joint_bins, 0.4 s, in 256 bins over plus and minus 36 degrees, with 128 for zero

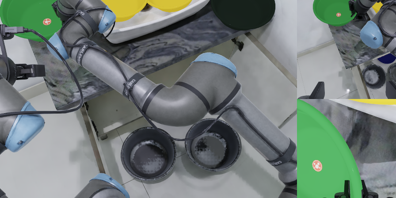R joints -43 -159 -24 -66 91 93, 759 323 101, 24 25 -94, -68 -65 -34, 16. L joints -47 -54 -110 -85 72 40, 376 358 431, 49 -1 -87, -1 -100 1, 87. Camera -49 79 1160, 41 -3 -91, -8 -100 0

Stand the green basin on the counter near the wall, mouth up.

128 128 125 130 128 128 0 128 128 128 128 128 128 255
